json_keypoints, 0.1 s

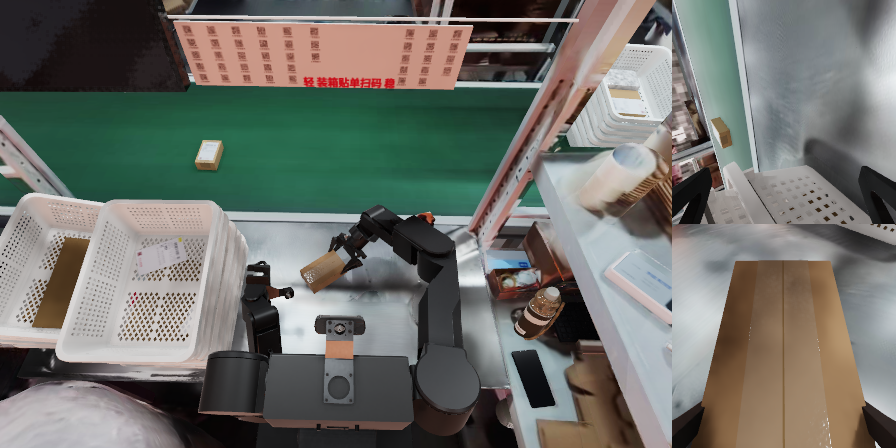R 458 12 67, -48 66 -58, 81 59 1, 75. L 381 241 104, 82 3 -58, -58 2 -82, 99. Camera -149 6 1176, 57 1 -82, 2 -100 1
{"right": {"points": [515.5, -67.3, 137.1, 419.9, -16.3, 66.9, 496.8, 40.0, 67.8]}, "left": {"points": [282.9, 237.3, 173.0, 346.7, 242.6, 55.4, 415.2, 239.9, 152.5]}}

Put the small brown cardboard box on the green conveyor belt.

{"right": {"points": [524.7, -83.2, 133.0, 455.6, -7.2, 65.2, 504.2, 17.7, 65.5]}, "left": {"points": [282.9, 237.3, 173.0, 346.7, 242.6, 55.5, 415.2, 239.9, 152.4]}}
